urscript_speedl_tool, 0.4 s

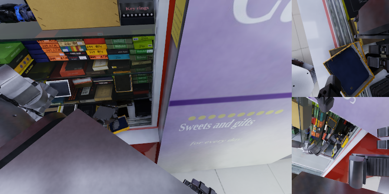R 182 698 95, -65 -14 75, 22 -98 1, 121, tips -60 -29 152, -101 -168 146, -76 -187 143, -6 -90 63. L -211 778 467, 13 98 -17, -30 21 93, 81, tips -58 68 138, -76 159 130, -54 185 130, -11 105 32. Base. Head 34 49. Camera 879, 0 75 66, 100 0 0

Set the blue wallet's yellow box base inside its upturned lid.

speedl(in_tool([0.000, 0.000, 0.000, 0.00, 0.00, 0.00]), a=5) # right
rq_move(0) # right
set_thumb([0.000, 0.000, 0.000]) # right
set_index([0.000, 0.000, 0.000]) # right
set_middle([0.000, 0.000, 0.000]) # right
set_ring([0.000, 0.000, 0.000]) # right
speedl(in_tool([0.000, -0.010, 0.001, -0.11, 0.04, -0.23]), a=5) # left
rq_move(12) # left
set_thumb([-0.006, -0.044, 0.019]) # left
set_index([-0.038, 0.067, -0.005]) # left
set_middle([-0.038, 0.066, -0.017]) # left
set_ring([0.000, 0.000, 0.000]) # left
set_base([0.000, 0.000, 0.000])
set_head([0.00, 0.00])
